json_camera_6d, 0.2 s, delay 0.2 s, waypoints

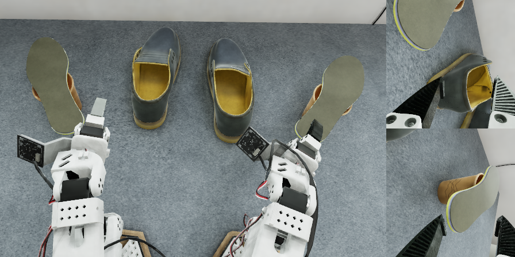R 180 13 477, 32 -45 83, 43 -72 -55, 45. L -158 -16 467, -13 -54 83, 29 -82 -49, 44. Camera 549, 4 -42 -91
{"right": {"position": [0.180, 0.013, 0.477], "rotation": [-0.845, -0.533, 0.038, 0.428, -0.717, -0.550], "gripper": 0.045}, "left": {"position": [-0.158, -0.016, 0.467], "rotation": [-0.946, -0.179, -0.268, 0.295, -0.820, -0.490], "gripper": 0.044}}

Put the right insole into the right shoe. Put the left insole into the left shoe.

{"right": {"position": [0.186, 0.028, 0.484], "rotation": [-0.866, -0.480, 0.143, 0.328, -0.759, -0.563], "gripper": 0.046}, "left": {"position": [-0.201, 0.021, 0.474], "rotation": [-0.939, 0.285, -0.193, -0.128, -0.809, -0.574], "gripper": 0.045}}
